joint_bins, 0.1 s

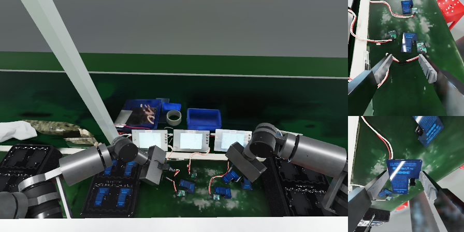R joints 138 -75 13 76 63 -79 -66, 342 -268 94, -16 14 -98, -83 -55 6, 50. L joints -110 -101 149 -59 -47 53 60, 349 18 80, -13 -63 -77, -98 20 0, 43. Torso joints 33. Base. Camera 83 -1 848, 63 0 -78, -1 -100 -1

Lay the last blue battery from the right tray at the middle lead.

130 114 119 109 128 140 147 114 128 128 128 128 128 128 128 138 128 128 128 128
